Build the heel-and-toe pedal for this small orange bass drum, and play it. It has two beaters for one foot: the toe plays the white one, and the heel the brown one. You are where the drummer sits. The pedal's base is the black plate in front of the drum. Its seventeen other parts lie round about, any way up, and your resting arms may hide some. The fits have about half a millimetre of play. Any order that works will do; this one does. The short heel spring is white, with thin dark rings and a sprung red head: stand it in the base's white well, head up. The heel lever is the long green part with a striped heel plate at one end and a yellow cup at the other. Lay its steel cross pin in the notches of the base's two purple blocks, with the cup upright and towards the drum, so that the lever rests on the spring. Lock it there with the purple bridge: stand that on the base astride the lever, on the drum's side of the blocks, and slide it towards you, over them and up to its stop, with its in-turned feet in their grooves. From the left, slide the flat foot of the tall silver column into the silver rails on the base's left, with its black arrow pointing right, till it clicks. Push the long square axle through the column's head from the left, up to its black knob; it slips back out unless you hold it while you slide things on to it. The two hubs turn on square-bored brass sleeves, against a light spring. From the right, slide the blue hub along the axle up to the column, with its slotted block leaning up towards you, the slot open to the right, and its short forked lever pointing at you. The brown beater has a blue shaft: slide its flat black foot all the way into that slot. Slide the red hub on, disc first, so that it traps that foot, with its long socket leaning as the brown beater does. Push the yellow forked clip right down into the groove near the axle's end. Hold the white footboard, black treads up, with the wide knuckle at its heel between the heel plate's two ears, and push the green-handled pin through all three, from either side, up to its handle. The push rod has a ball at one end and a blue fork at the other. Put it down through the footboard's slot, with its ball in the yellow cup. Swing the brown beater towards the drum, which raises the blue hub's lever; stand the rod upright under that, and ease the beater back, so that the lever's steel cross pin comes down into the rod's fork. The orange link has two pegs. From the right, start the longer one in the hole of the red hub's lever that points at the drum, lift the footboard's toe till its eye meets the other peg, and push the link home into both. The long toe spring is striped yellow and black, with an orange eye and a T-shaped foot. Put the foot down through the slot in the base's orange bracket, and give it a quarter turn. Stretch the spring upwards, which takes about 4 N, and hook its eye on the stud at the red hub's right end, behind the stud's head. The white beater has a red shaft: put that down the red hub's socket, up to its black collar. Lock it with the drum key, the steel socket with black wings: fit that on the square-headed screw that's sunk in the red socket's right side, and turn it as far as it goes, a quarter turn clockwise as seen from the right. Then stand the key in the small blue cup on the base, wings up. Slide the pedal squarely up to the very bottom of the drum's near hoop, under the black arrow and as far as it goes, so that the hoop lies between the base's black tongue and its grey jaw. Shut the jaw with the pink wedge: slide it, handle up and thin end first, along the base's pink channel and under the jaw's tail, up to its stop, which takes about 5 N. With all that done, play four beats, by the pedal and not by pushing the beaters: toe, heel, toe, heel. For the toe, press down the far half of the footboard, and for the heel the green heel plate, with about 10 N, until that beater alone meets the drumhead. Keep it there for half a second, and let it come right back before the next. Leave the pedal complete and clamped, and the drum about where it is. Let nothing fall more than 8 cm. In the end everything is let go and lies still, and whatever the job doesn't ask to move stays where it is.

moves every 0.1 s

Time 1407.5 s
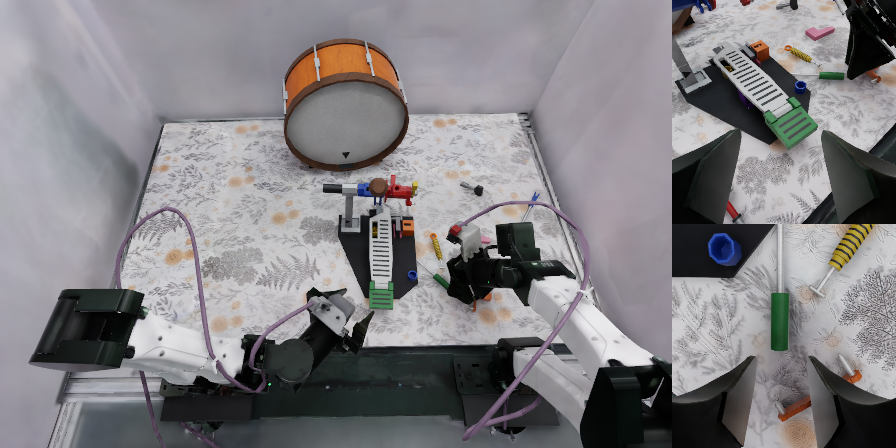C559 R563706331454580539577514563040 L508676313565508576576501435066

R492508503500500505500
R491508503500500505500
R491507503500500505500
R491508503499500505500
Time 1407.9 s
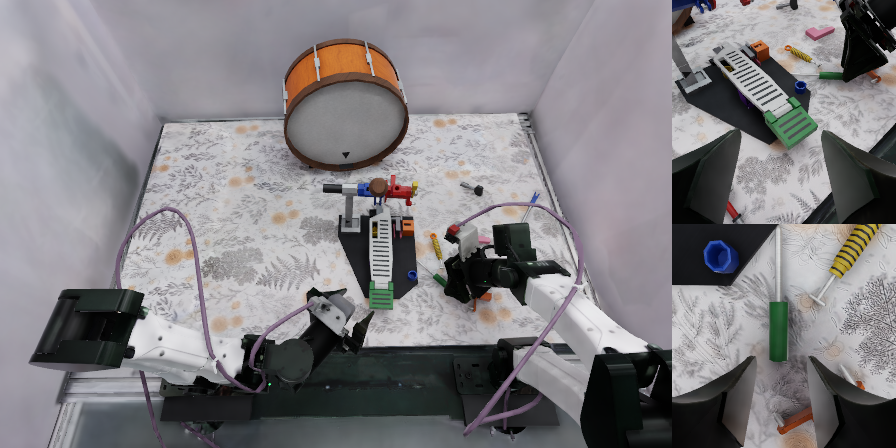C559 R562708333452579539577515562040 L508676313565508576576501435066

R491507504499500505500
R492506503499500505500
R492506502500500505500
R493505501500500505500
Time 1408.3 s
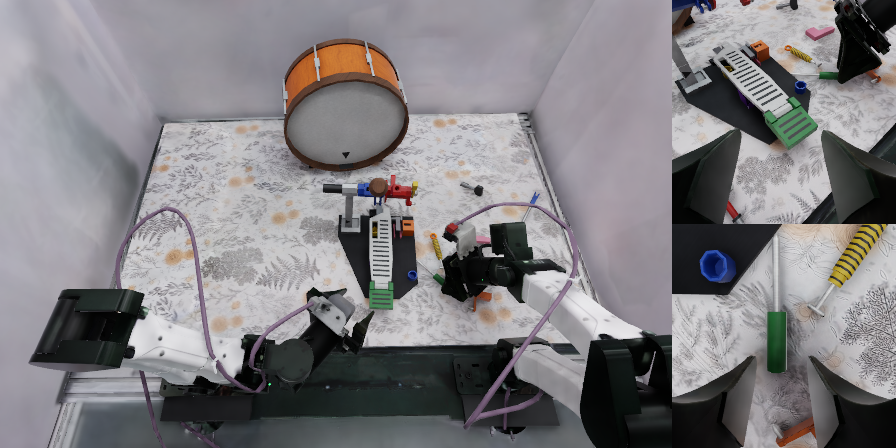C559 R561709334451578539577517562040 L508676313565508576576501435066

R494504499500500504500
R494503498499499504500
R495502498499499503500
R495502498499499503500
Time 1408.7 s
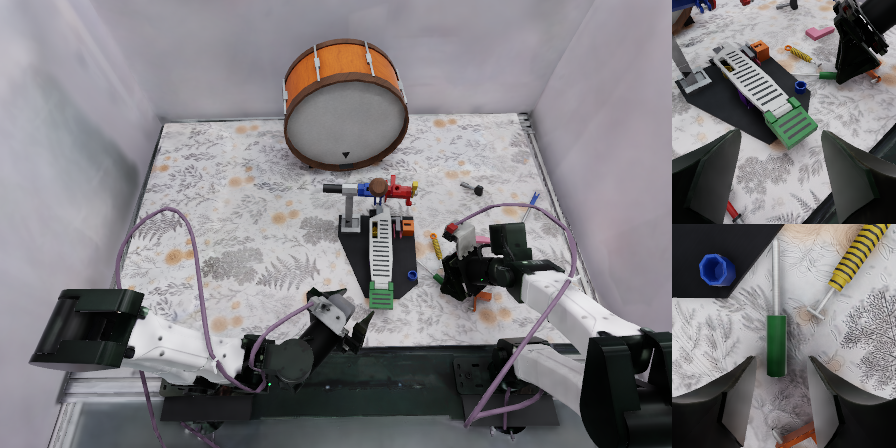C559 R561710334451578539577518562040 L508676313565508576576501435066

R495502497499499503500
R496502497
R497502498
R500500500500500500500
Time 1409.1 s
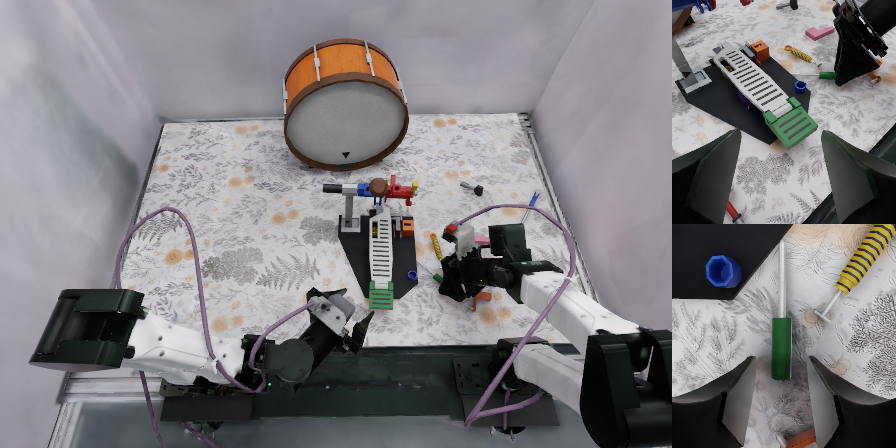C559 R560710334449577539576519562040 L508676313565508576576501435066

R500500500
hold
hold
hold
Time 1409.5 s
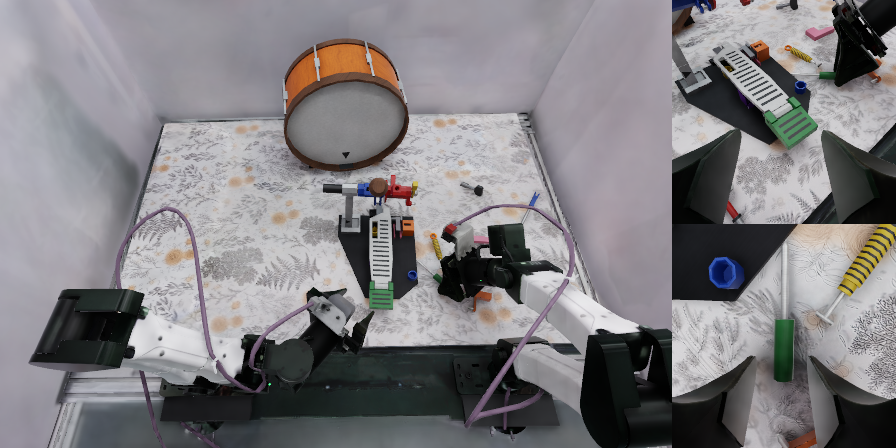C559 R559710334448576538575520563040 L508676313565508576576501435066

R502500500
R502500500
R502500500500500499460
R502500500500500499460
R502500500500500499475
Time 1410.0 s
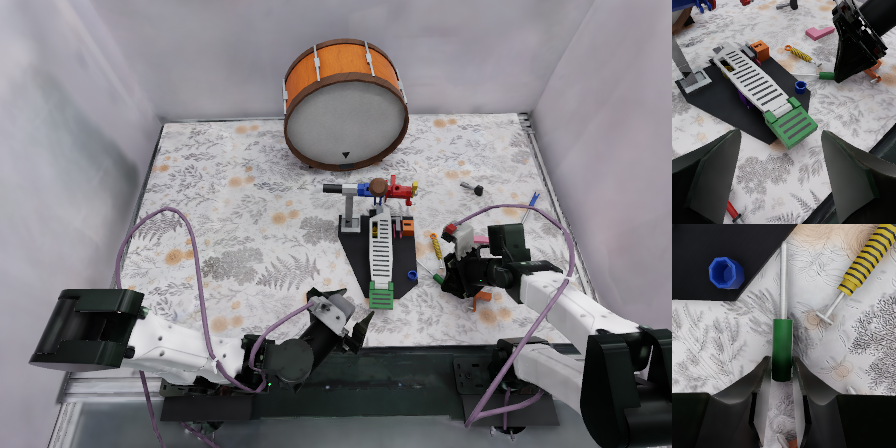C559 R559710334448576538575520563015 L508676313565508576576501435066

R502500500500500500486
R502500500500500500486
R502500500500500500486
hold
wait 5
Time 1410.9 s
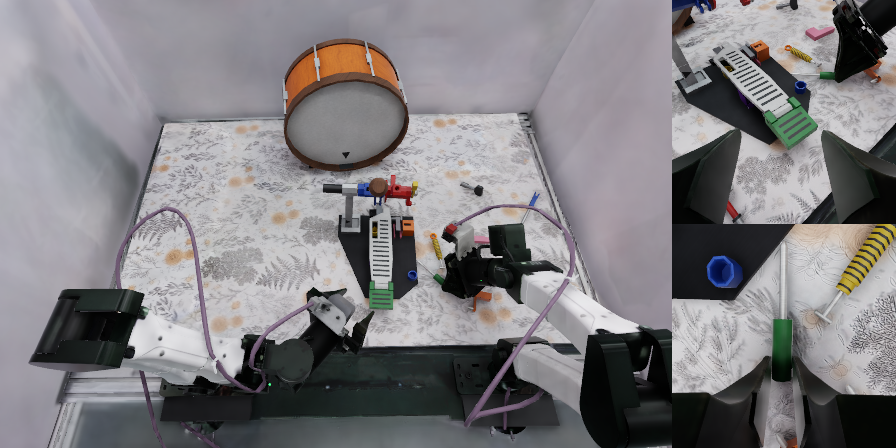C559 R559710334448577538575519563015 L508676313565508576576501435066

hold
R500496500
R501492500500501500490
R501482500
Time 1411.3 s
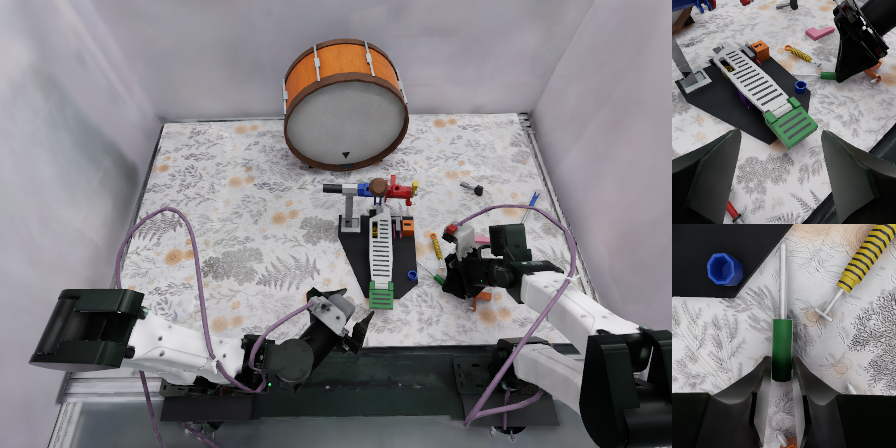C559 R560710333448577538575520562015 L508676313565508576576501435066

R500472501
R499468504502496499490
R498469502503493498490
R497479496502486497490
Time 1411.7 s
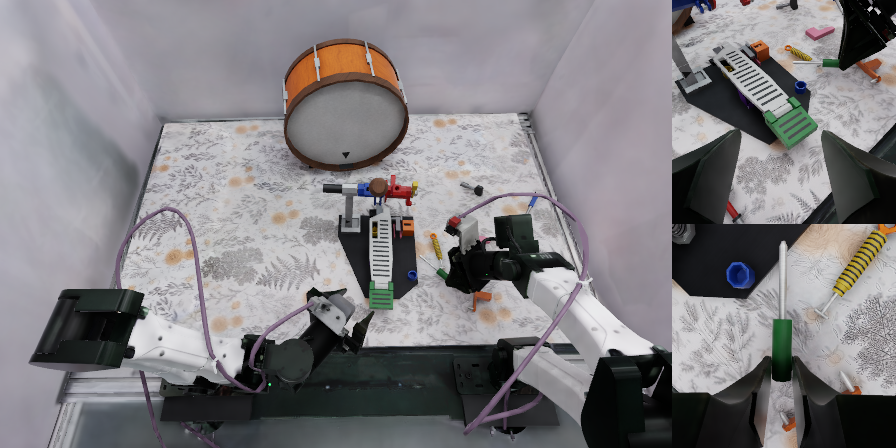C559 R560702334448577538574518564015 L508676313565508576576501435066

R496486491502480497490
R494488491503476498490
R492488492504474500490
R491488492505473501490
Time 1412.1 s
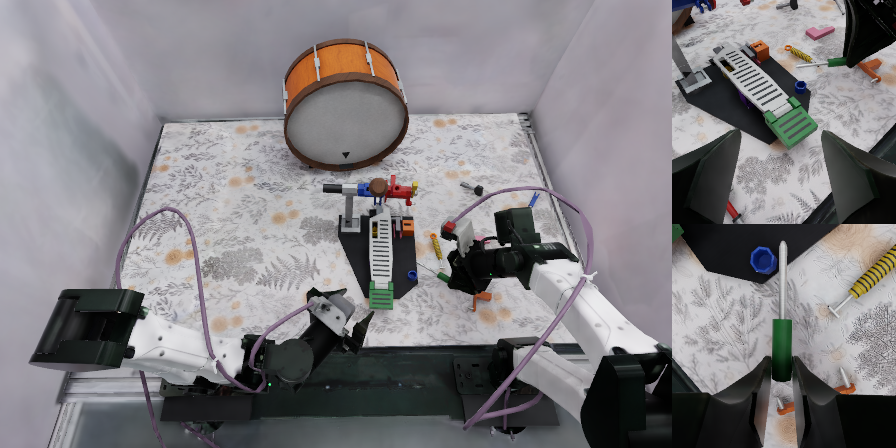C559 R560699331445578528560514579015 L508676313565508576576501435066

R490487492506472502490
R489486493507471503490
R488485493508471504490
R487487493508472506490
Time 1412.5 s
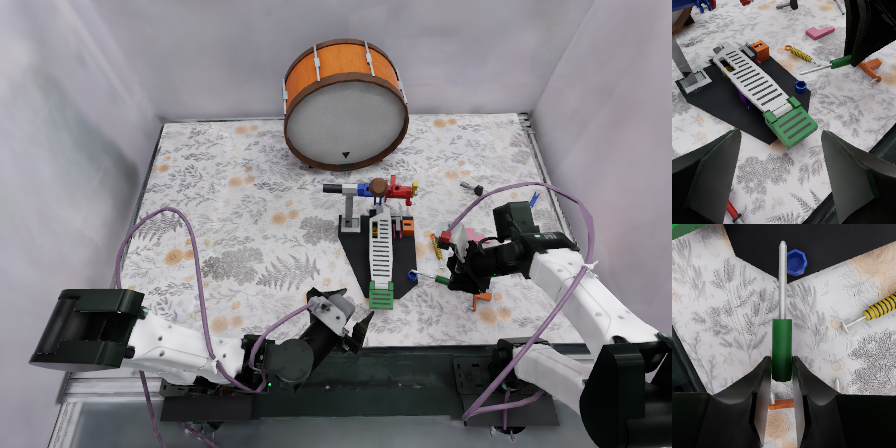C559 R558697329439577517537509592015 L508676313565508576576501435066

R487489493508473507490
R488495494507477507490
R489500496506481506490
R490502497505486506490
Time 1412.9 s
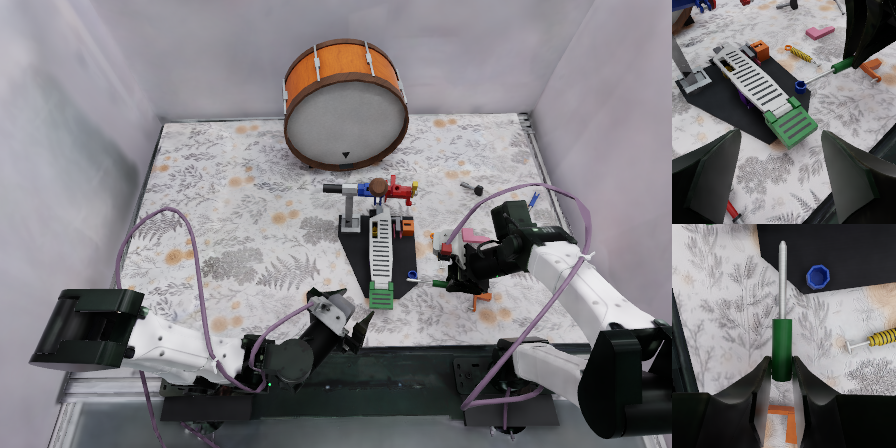C559 R556697328434574508517504598015 L508676313565508576576501435066

R490504498504488506490
R492503497502492505490
R492506496501493505490
R493507496501494505490
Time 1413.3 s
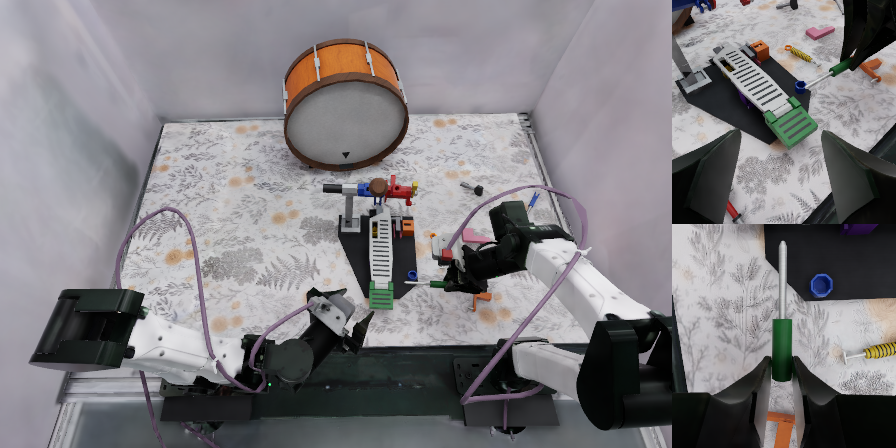C559 R555698328432573505509501600015 L508676313565508576576501435066

R493508496501495505490
R494506497500496504490
R494502498500498504490
R494500499500499504490
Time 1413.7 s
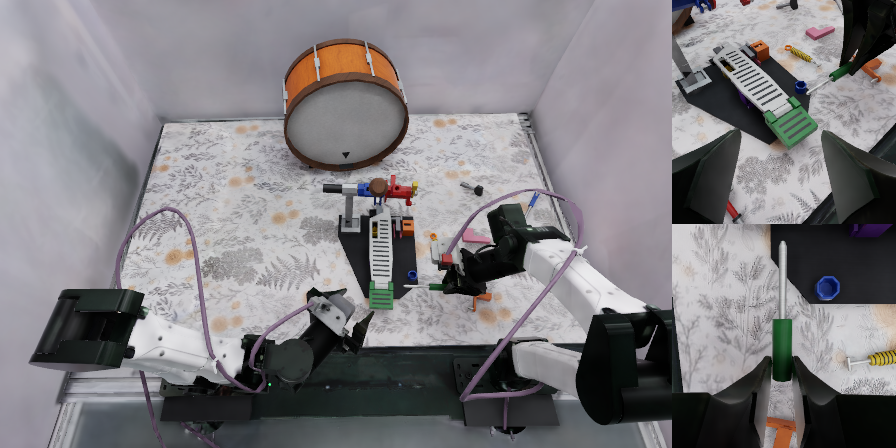C559 R555699327431572504506500600015 L508676313565508576576501435066

R494500498499499504490
R494500498499499503490
R495501498499499503490
R497501498
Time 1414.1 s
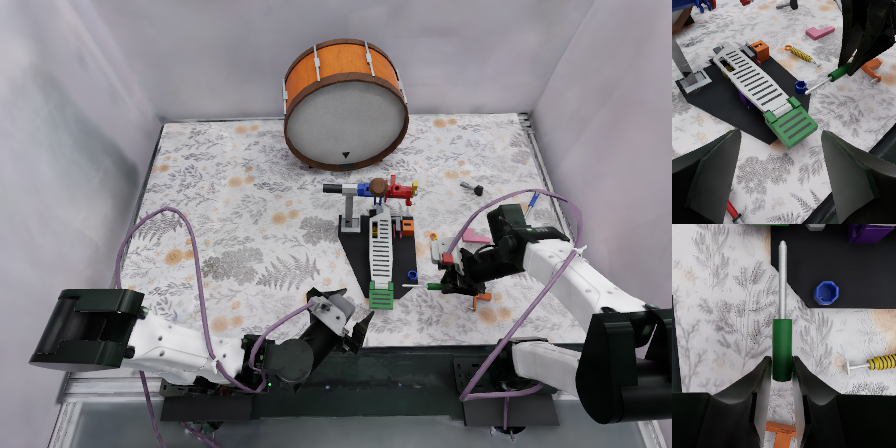C559 R554699327429571503505500600015 L508676313565508576576501435066

R498501499
hold
hold
hold
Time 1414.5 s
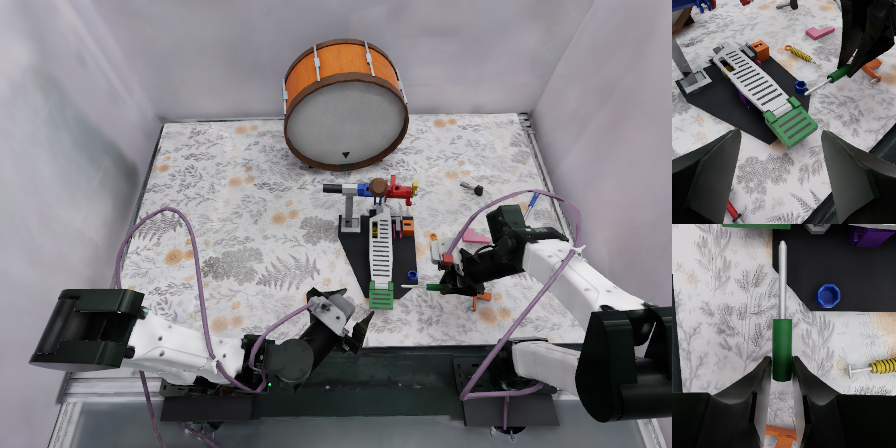C559 R553699327428570503505501600015 L508676313565508576576501435066

hold
R498500499500501498490
R496500499
R493500498501501497490
R493500499501502496490
R494499501502503495490
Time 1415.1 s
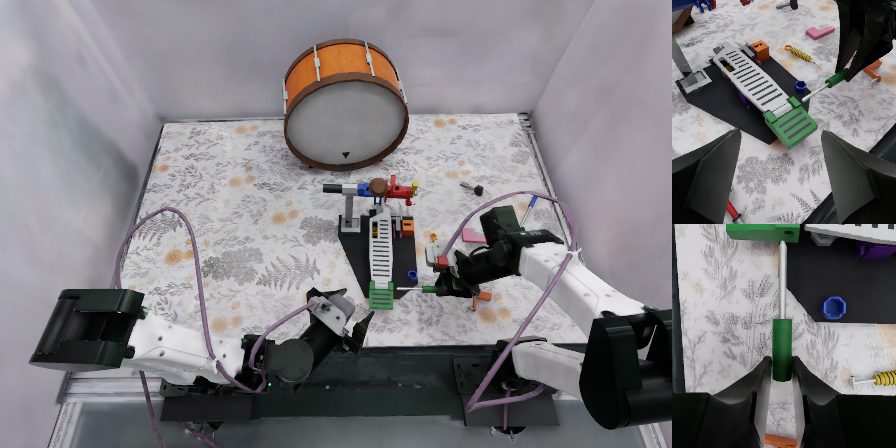C559 R550699326428569502503501600015 L508676313565508576576501435066

R497500503501504495490
R499501504501504495490
R501502504501504495490
R502502504501503496490
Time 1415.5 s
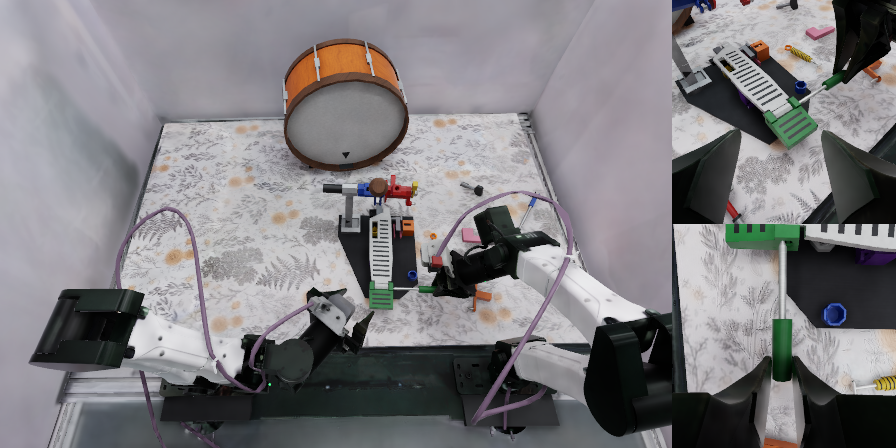C559 R549699326429571502505501600015 L508676313565508576576501435066

R503501504502503497490
R503500504502502497490
R502500504502502497490
R502499504502502497490
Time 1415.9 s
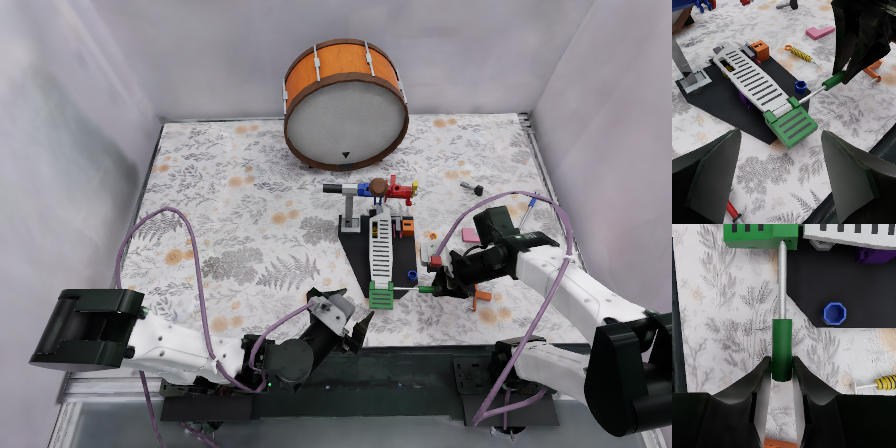C559 R549700326430571503505501600015 L508676313565508576576501435066

R502499503502502497490
R503500502501501498490
R503500501
R502501500
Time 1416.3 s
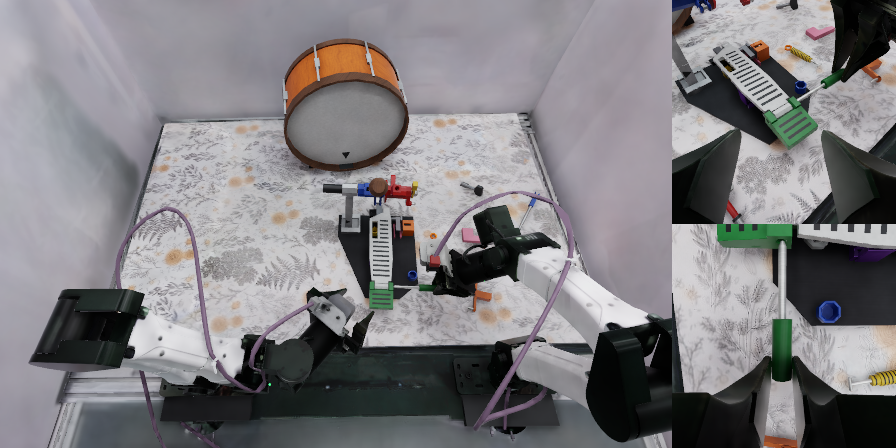C559 R549699327431572505507500600015 L508676313565508576576501435066

hold
hold
hold
hold
R502500500
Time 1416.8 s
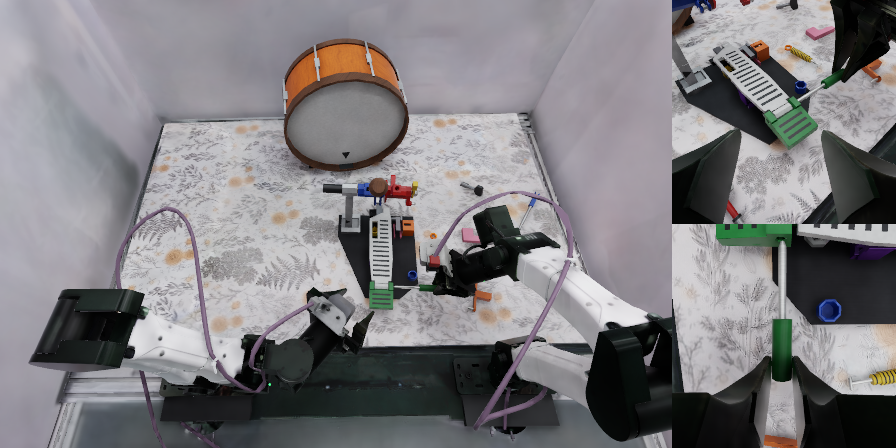C559 R549700327431572505507500600015 L508676313565509576576501435066

R504500500500500500490
R503500500
R502499500501500500490
R499499500
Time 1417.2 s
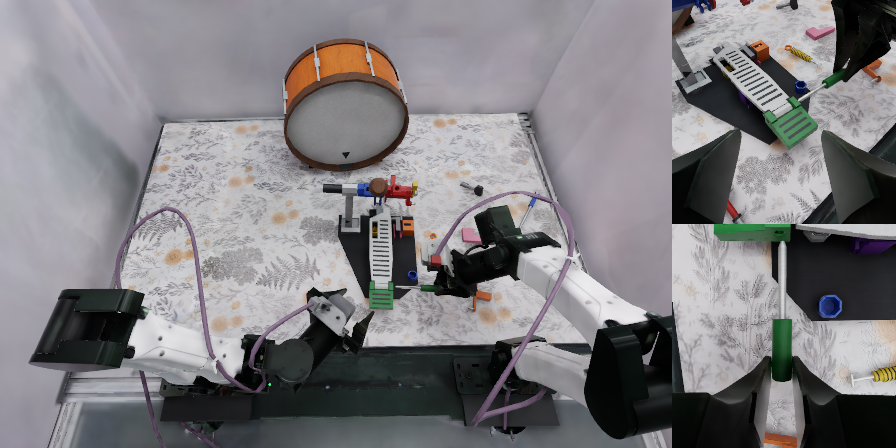C559 R550700327432573505508501600015 L508676313565509576576501435066

R497499499
R498499500
R498499500
R498499500
R498499500
R498499500
R498499500
R498499500
R499499501
hold
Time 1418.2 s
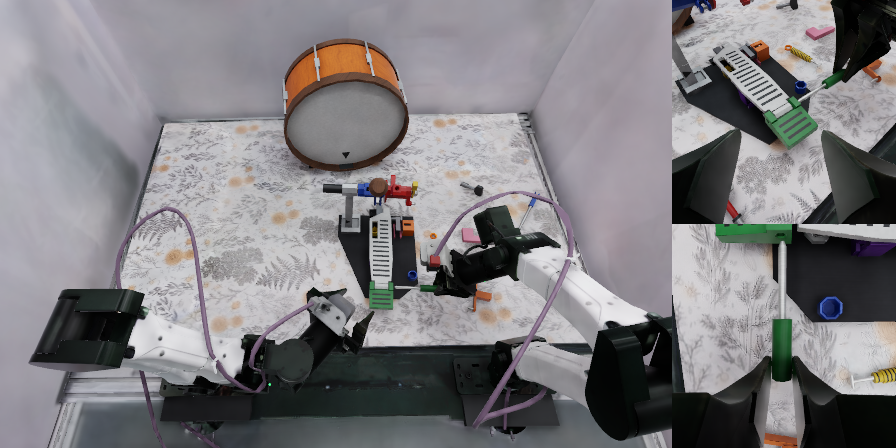C559 R550700327431573505507500600015 L508676313565509576576501435066

hold
hold
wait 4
R500501499
R498500499
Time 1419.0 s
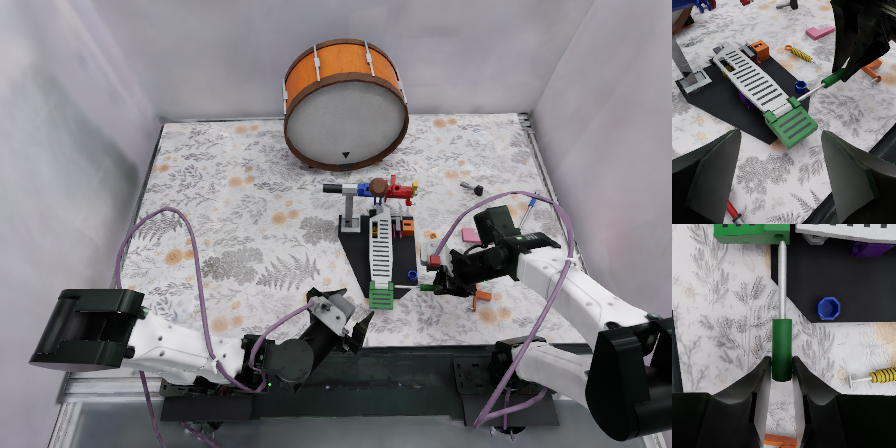C559 R550700327431573505507500600015 L508676313565509576576501435066

R497500500
R496499500
R497499501
R497500501
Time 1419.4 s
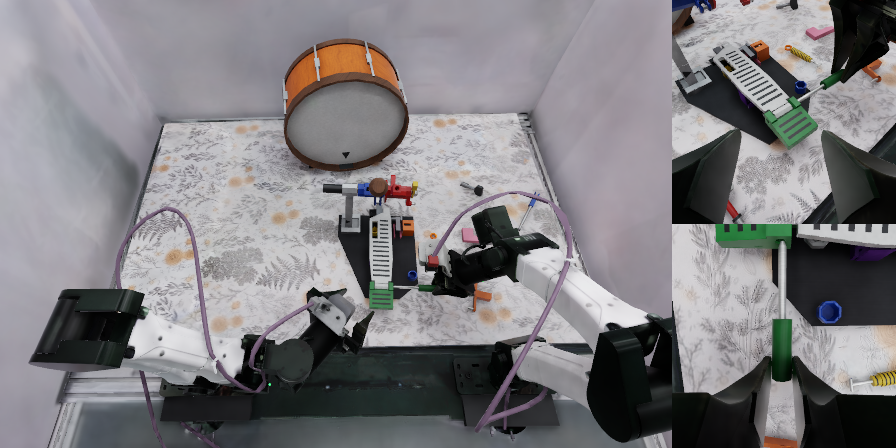C559 R549700327431573505507500600015 L508676313565509576576501435066

R498500501
R496500501
R495500501
R495500501
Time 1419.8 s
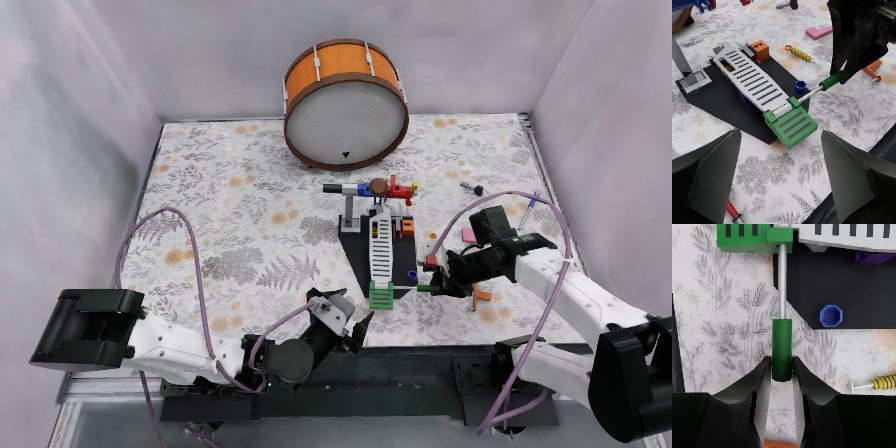C559 R548700327431573505507500600015 L508676313565509576576501435066

R495500502
R497500502
R498500502
hold
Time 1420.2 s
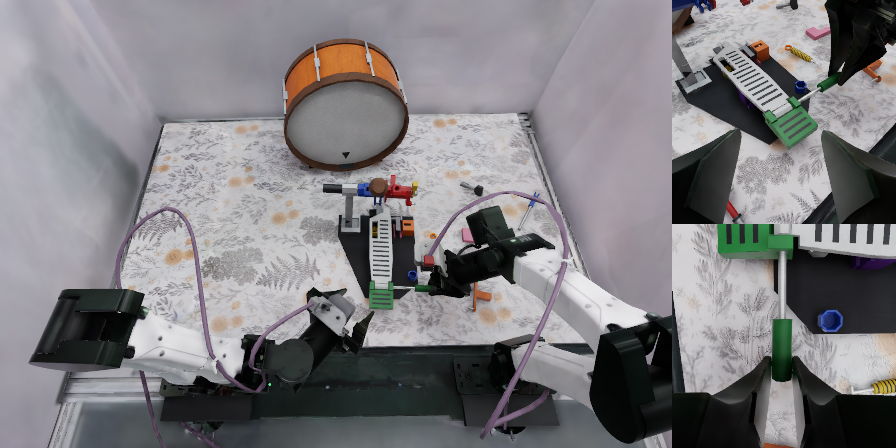C559 R547700327431572505507500600015 L508676313565509576576501435066

hold
R500500502
R500500502
R500500502
R500500502
R500500502
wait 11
R501500501
R498500501498500500490
R495499501495500501490
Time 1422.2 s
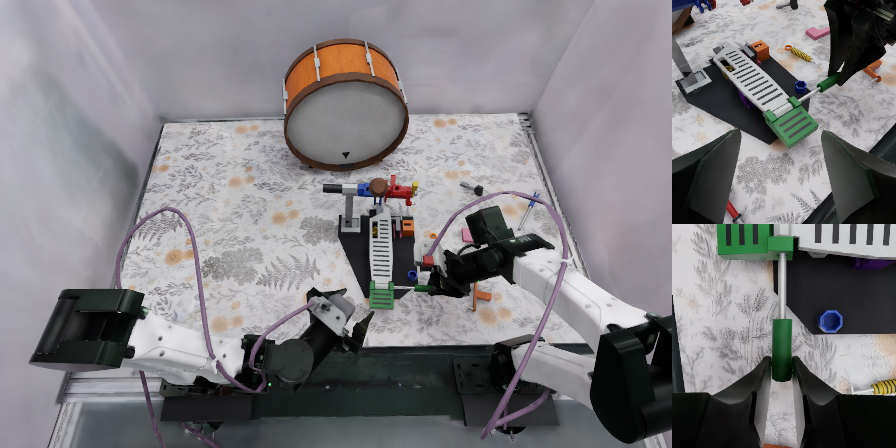C559 R547700327431573505507500600015 L508676313565509576576501435066

R495499501495500501490
R494499501498500501490
R492497501503500501490
R491496502507499501490
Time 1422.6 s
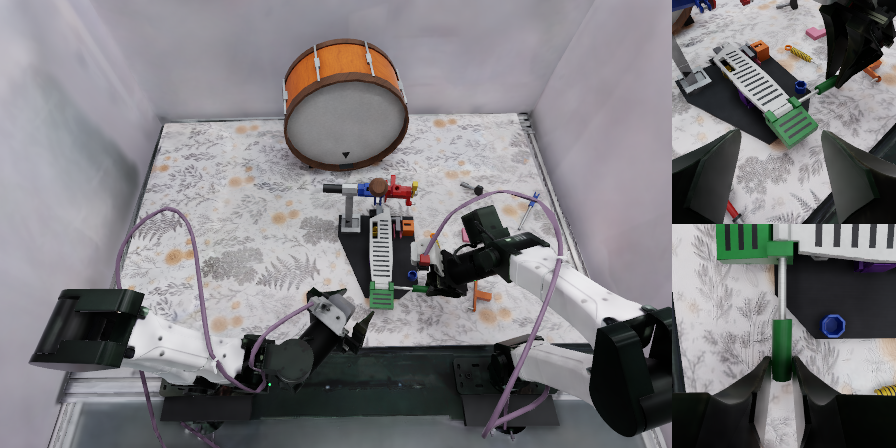C559 R545700327432573504507501600015 L508676313565509576576501435066

R491497502509499501490
R491497502504500502490
R490497502497500502490
R490497501492500502490
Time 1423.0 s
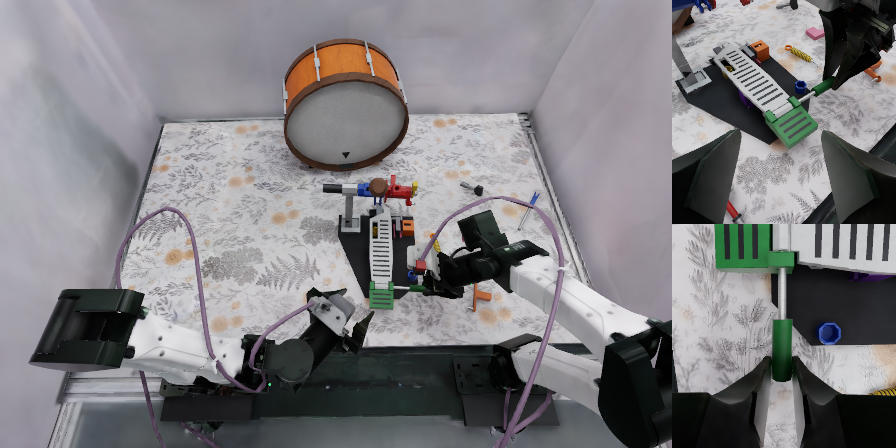C559 R544701327432573507507497600015 L508676313565509576576501435066

R489497502490499502490
R489495502495499502490
R500500500500500500490
R500500500500500500490
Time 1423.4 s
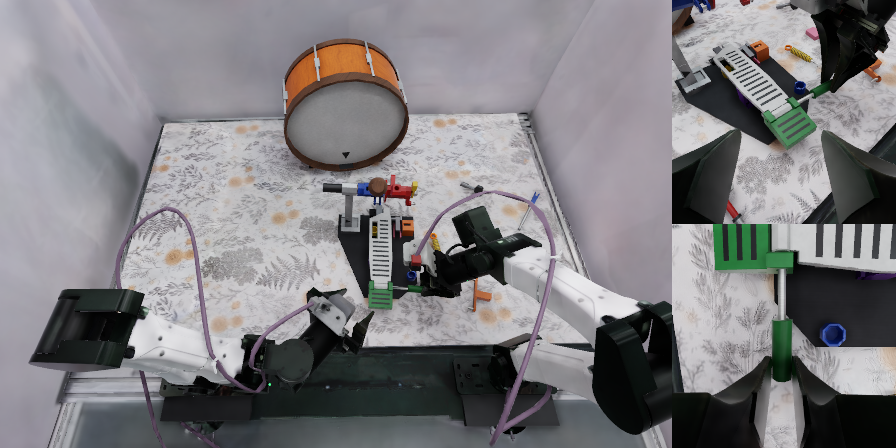C559 R543701327433574503508502600015 L508676313565509576576501435066

hold
hold
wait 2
R499500500499499500509
R499499500
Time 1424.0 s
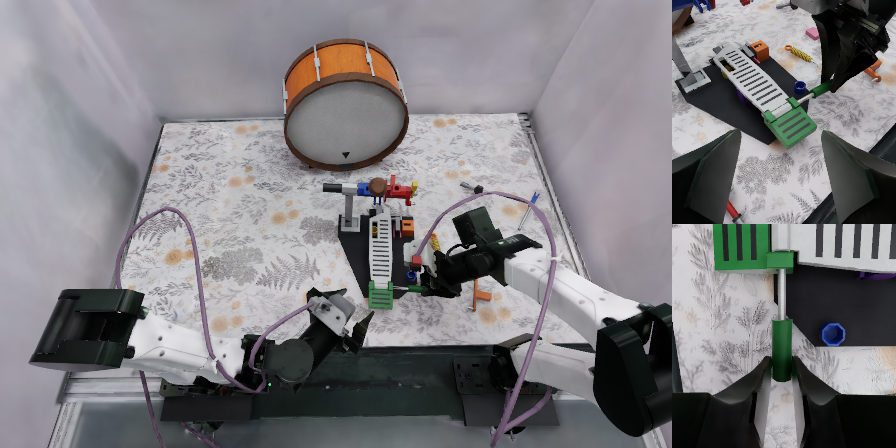C559 R543701327433574504508502600015 L508676313565509576576501435066

R496499500
R493498501
R491498501
R500500500
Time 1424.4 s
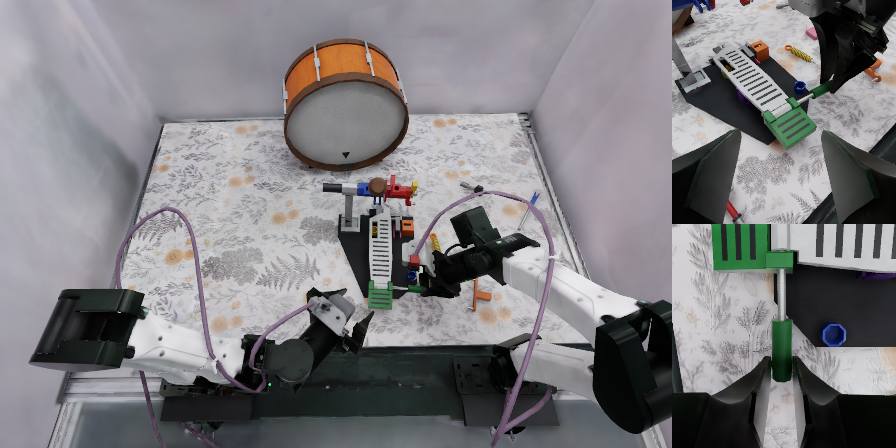C559 R543702327434575503508503600016 L508676313565509576576501435066

R500500500500500500500
R500499500
hold
R500498499
R501498499
R501497498
R501497498
R501497498
R501497498
R501497497
R501497498
R501497497
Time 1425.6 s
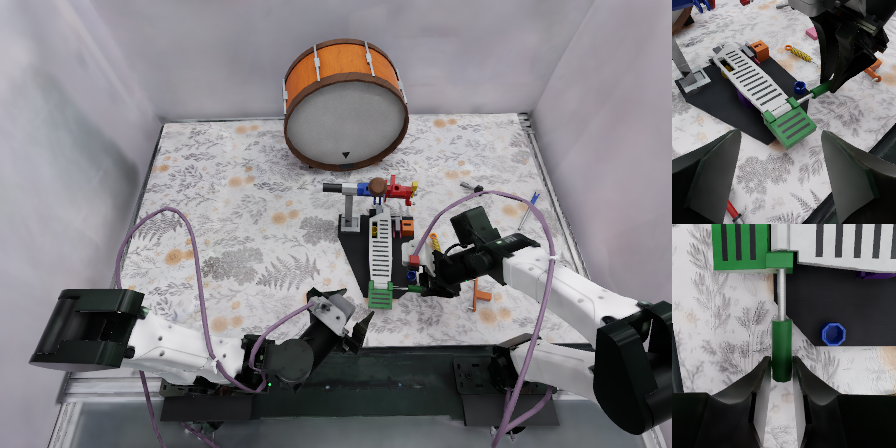C559 R543702327434575503508502600016 L508676313565509576576501435066

R500498497
R500498497
R500499497
R500499497
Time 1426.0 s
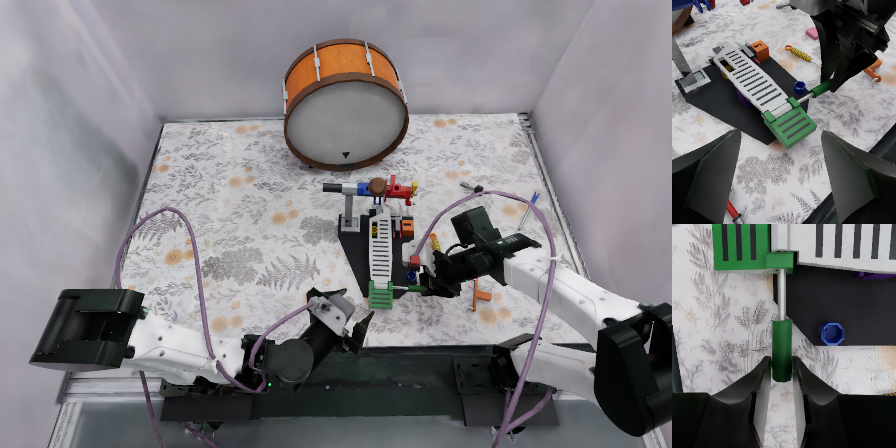C559 R543701327434575504508502600016 L508676313565509576576501435066

R500499497
R500500497
R500500498
R499500498
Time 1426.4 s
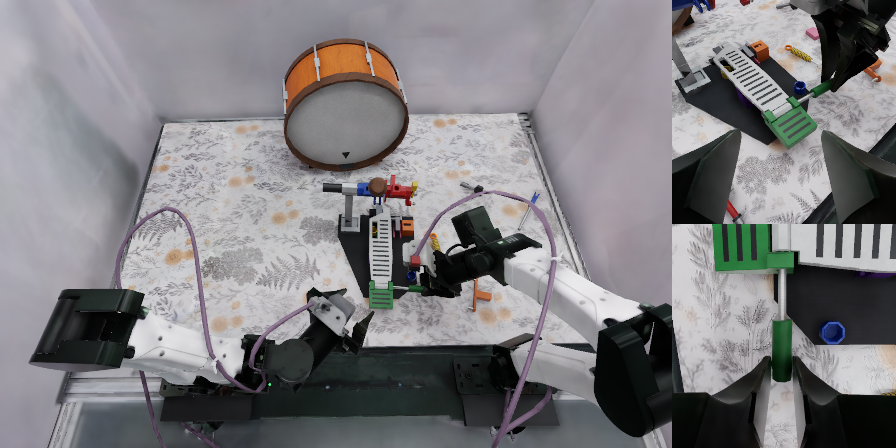C559 R543701327434575504508502600016 L508676313565509576576501435066

R499500498
R499500498
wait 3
R497500499497500501500
R494500499495500501500
R492500500498500501500
R491500500501500501500
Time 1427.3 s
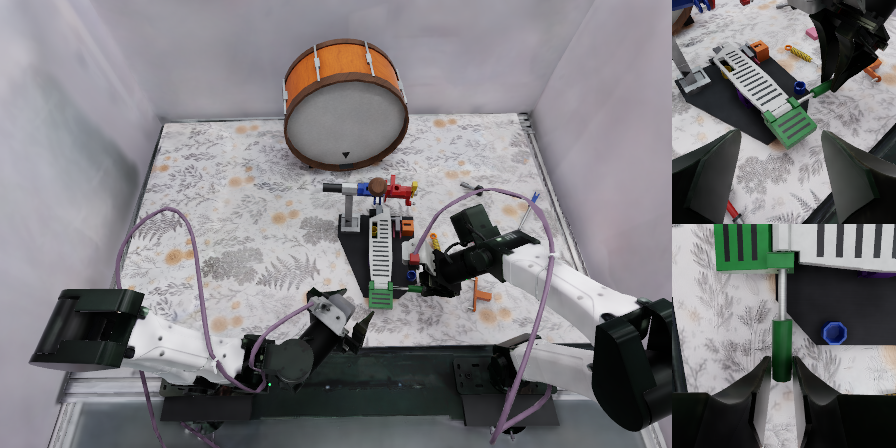C559 R543701327435576502508504600016 L508676313565509576576501435066

R490500501504500501500
R489500501506500501500
R488500502504500502500
R487501502500500502500
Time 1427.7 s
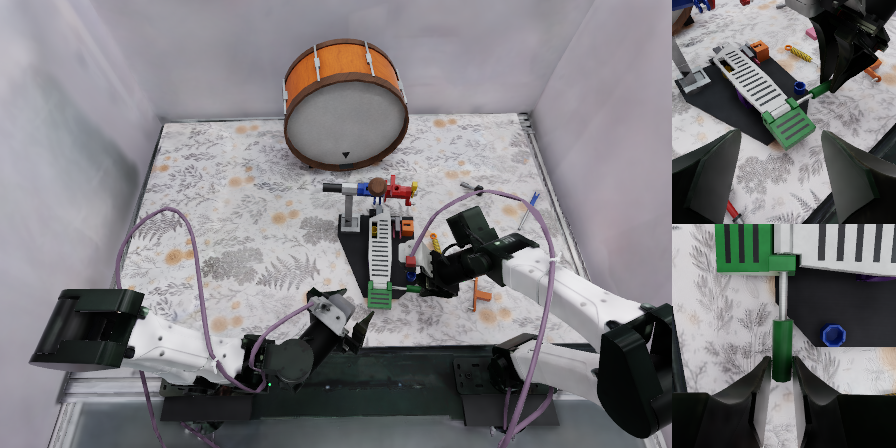C559 R542701327436577504508502600016 L508676313565509576576501435066

R486501502497500503500
R484501503496500503500
R500500500500500500500
R500500500500500500500
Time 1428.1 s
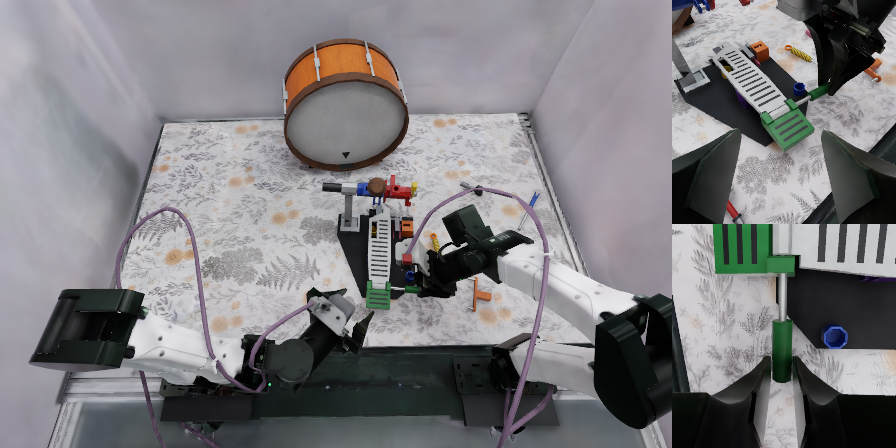C559 R541701326437577502509505599016 L508676313565509576576501435066

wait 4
R499500500500500499500
R499499500
R499498500500500497500
R499497501500500496500
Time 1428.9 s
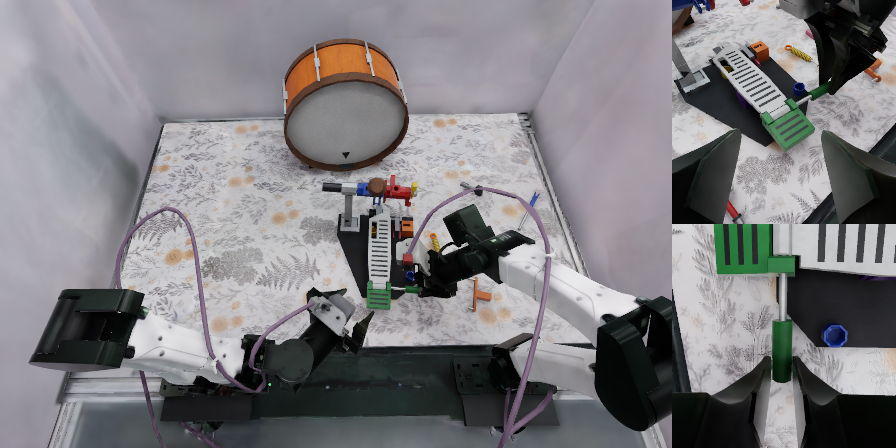C559 R541701326437578502509505600016 L508676313565509576576501435066

R498497501499500496500
R496498501498500497500
R495500501497501497500
R494500501496501498500
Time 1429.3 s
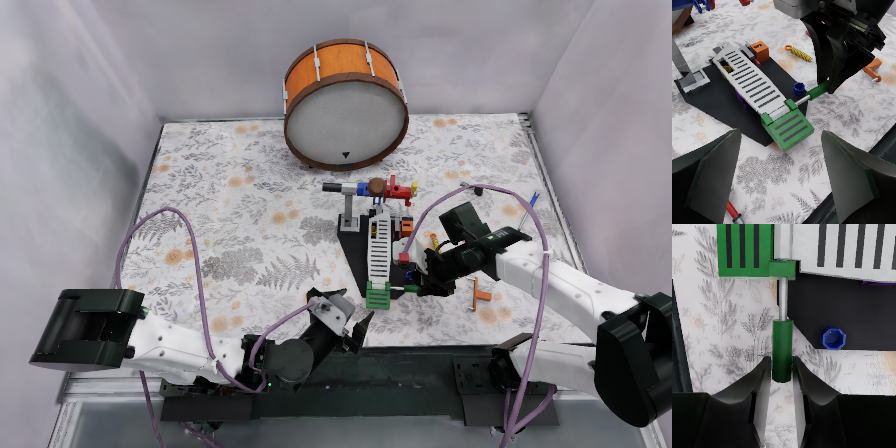C559 R540700327438579500507505600016 L508676313565509576576501435066

R493500501498501498500
R492500501501502498500
R492500501504502498500
R491500502506502499500
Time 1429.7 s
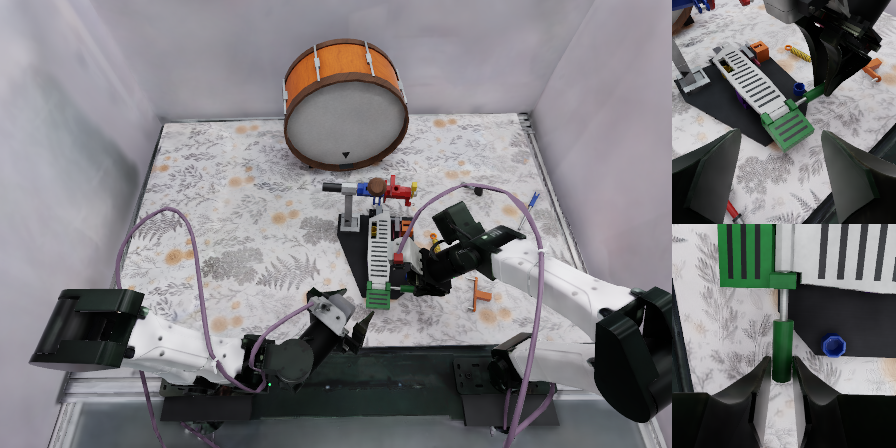C559 R539700327440580500507505600016 L508676313565509576576501435066

R492500502503502499500
R492501502499502500500
R492502502496502500500
R490502502494502501500
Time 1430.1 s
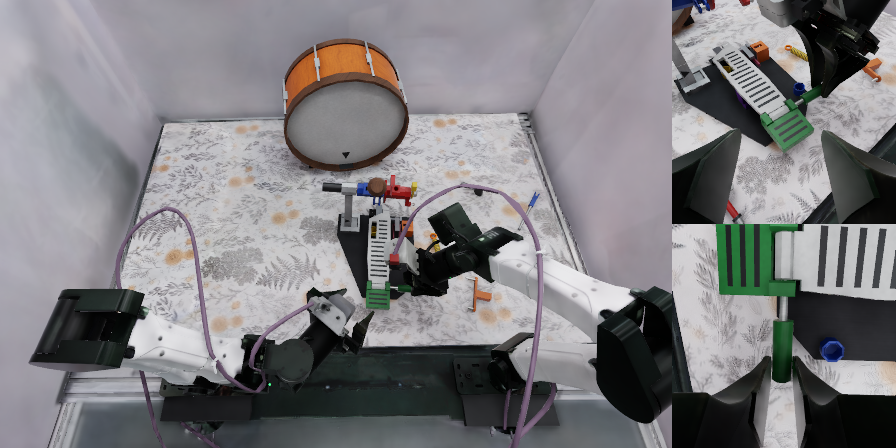C559 R537700327441580501508505600016 L508676313565509576576501435066

R488500502497501501500
R487499502
R485497502502500502500
R500500500500500500500
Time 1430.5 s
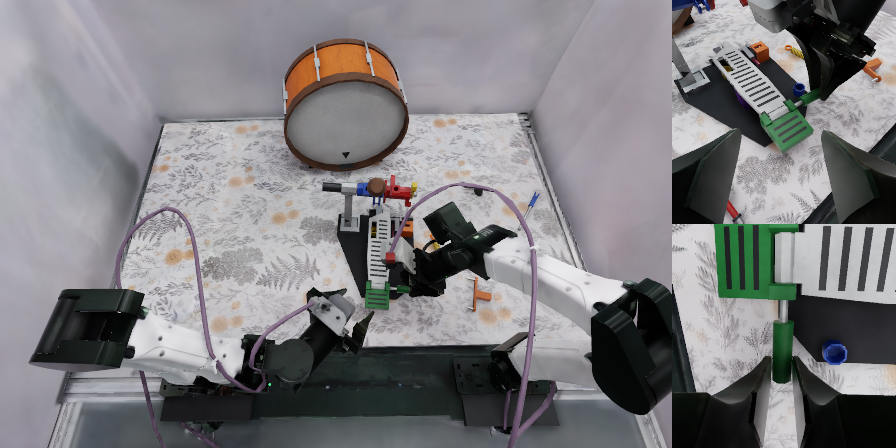C559 R536701326442581499508507599015 L508676313565509576576501435066

R500500500
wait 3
R500499500500501500500
R500499500500502499500
R500499501
R501498502500504498500
R500498502497504499500
R498498503494503499500
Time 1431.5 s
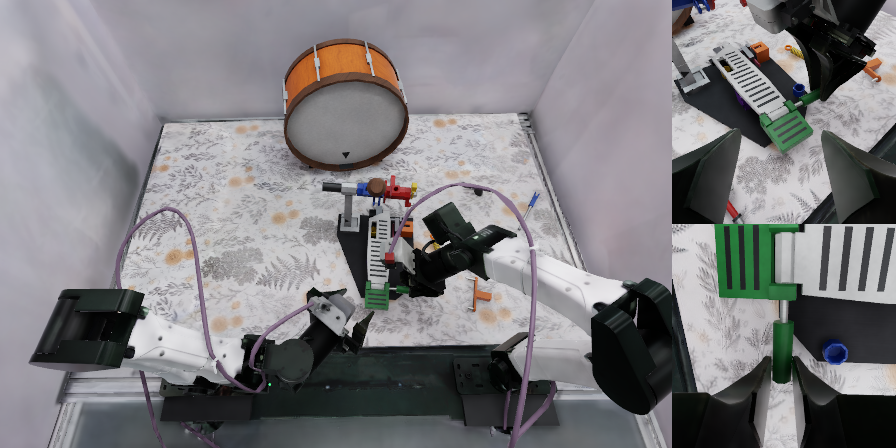C559 R536701326442582499509508599015 L508676313565509576576501435066

R497498502500503498500
R495499501507502498500
R494499501503502499500
R494500503496502500500
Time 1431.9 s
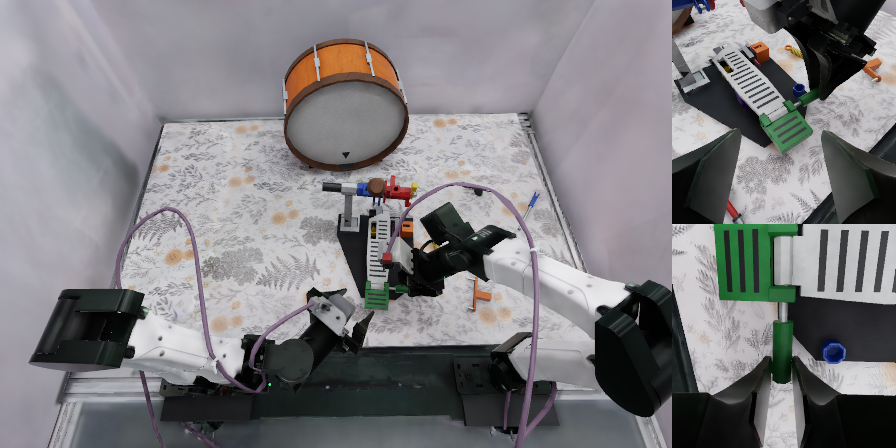C559 R536700326443582501510506599015 L508676313565509576576501435066

R492501503499502500500
R490500503505502500500
R490498502507501500500
R490498502505501500500
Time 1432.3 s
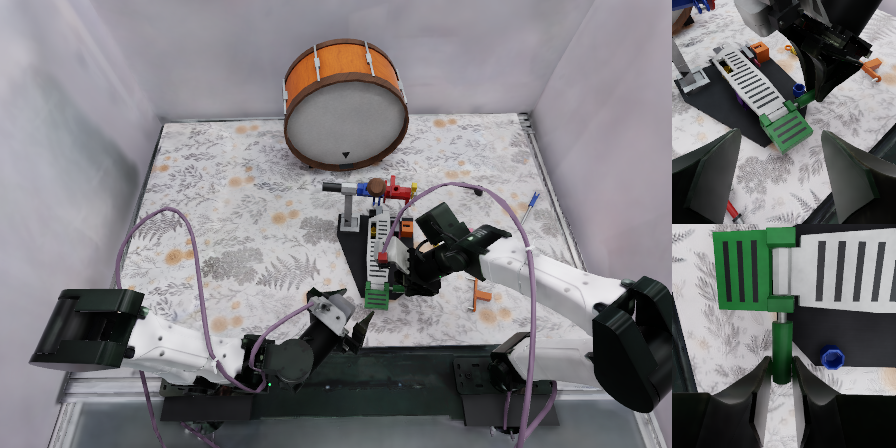C559 R534700327444583501510505599015 L508676313565509576576501435066

R492500503500502501500
R492501502497502501500
R492501502
R492500502
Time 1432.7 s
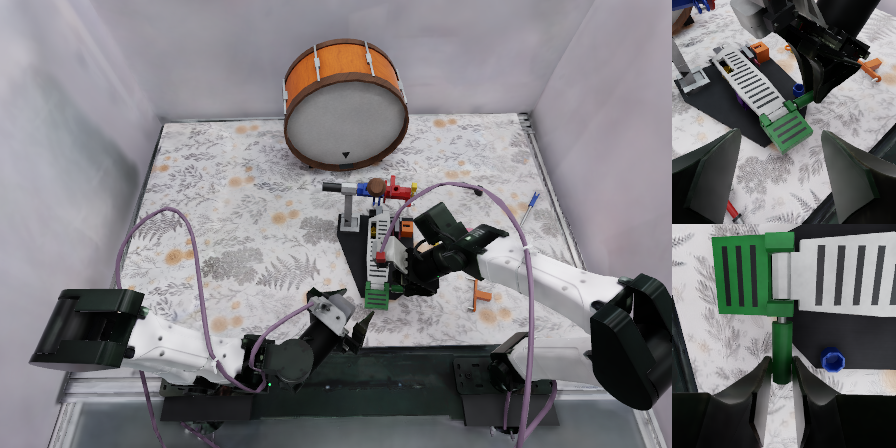C559 R533700327444583501511506599015 L508676313565509576576501435066

R493499502
R493499502
R493499502
R494499502
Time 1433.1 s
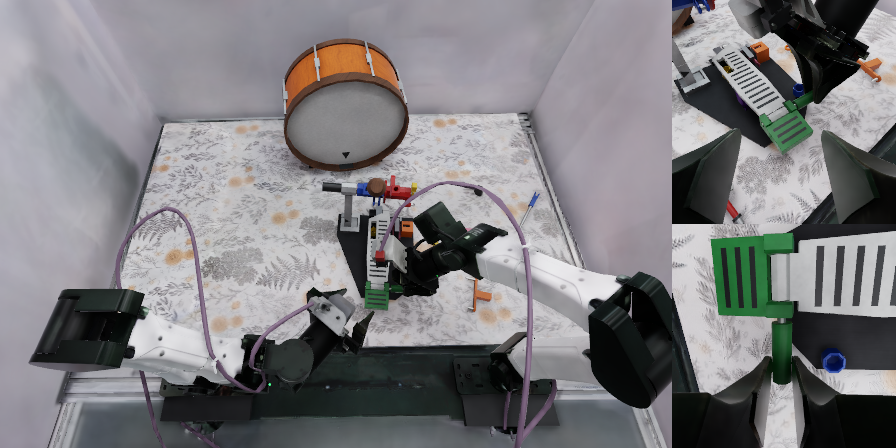C559 R533700327444583500512508599015 L508676313565509576576501435066

R500500500500500500500
R500500500
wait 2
R500500500494500501500
R499499501488500501500
